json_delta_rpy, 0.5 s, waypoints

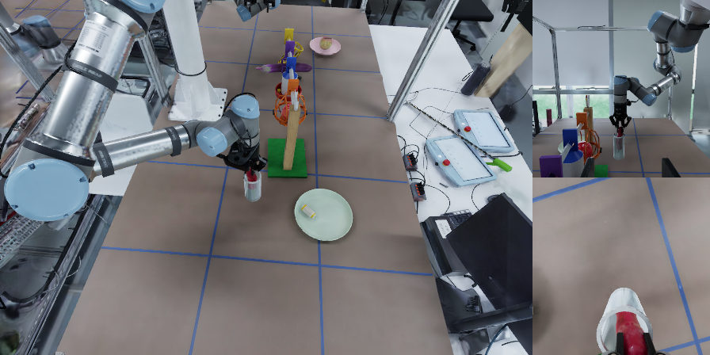R 318 -529 168, 0 0 -100, -95 31 0, 24. L 297 126 435, 2 -99 -14, -100 -2 0, 71. Camera 406 -1129 996, -2 57 -82, 100 7 2

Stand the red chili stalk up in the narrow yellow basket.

{"right": {"position": {"x": -3.6, "y": 8.1, "z": 186.9}, "rotation": {"roll": 0.5, "pitch": -1.2, "yaw": 4.4}, "grip": 0.00}, "left": {"position": {"x": 0.4, "y": 0.0, "z": -0.5}, "rotation": {"roll": 0.1, "pitch": 0.1, "yaw": 0.1}, "grip": 0.80}}
